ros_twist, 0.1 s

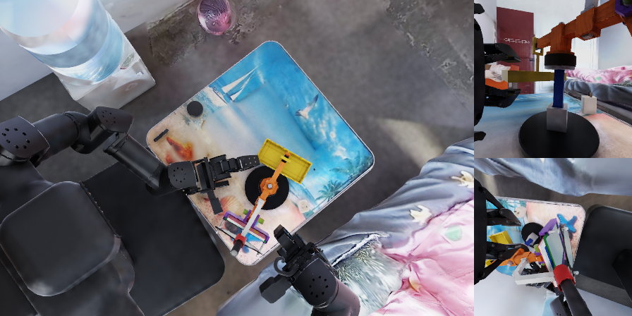R 373 -277 240, 8 46 -89, -15 88 44, 31. L 457 -64 110, 91 -41 -1, -1 0 -100, 50. Camera 313 -153 1497, 7 9 -99, 78 -62 0

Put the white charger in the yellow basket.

right_twist: {linear: {x: 0.000, y: 0.000, z: 0.000}, angular: {x: 0.00, y: 0.00, z: 0.00}}
right_gripper: {position: 0.032}
left_twist: {linear: {x: 0.000, y: 0.000, z: 0.000}, angular: {x: 0.00, y: 0.00, z: 0.00}}
left_gripper: {position: 0.050}
